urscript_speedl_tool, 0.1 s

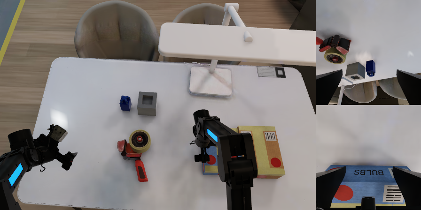R 171 1039 362, -1 100 -1, 1 1 100, 83. L -345 871 303, 31 82 48, -85 2 53, 83. Camera 1104, -1 87 49, 100 1 0

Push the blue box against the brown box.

speedl(in_tool([0.029, -0.034, -0.207, 0.00, 0.00, 0.00]), a=5) # right
rq_move(1) # right
speedl(in_tool([0.000, 0.000, 0.000, 0.00, 0.00, 0.00]), a=5) # left
rq_move(0) # left
